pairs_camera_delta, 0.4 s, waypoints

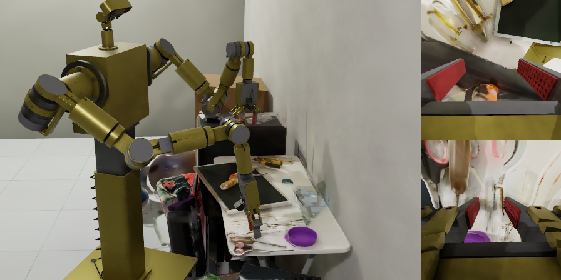R 147 298 1646, 17 91 37, -21 -34 92, 44. L 156 -61 2230, -2 94 34, -90 13 -41, 83. Camera 864, 0 -94 -34

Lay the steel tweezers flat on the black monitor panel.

R: position x=+0 y=+2 z=+1 rotation rx=-0.1 ry=+0.3 rz=+0.0 grip=-44 | L: position x=-2 y=+2 z=+1 rotation rx=+0.0 ry=+0.0 rz=+0.0
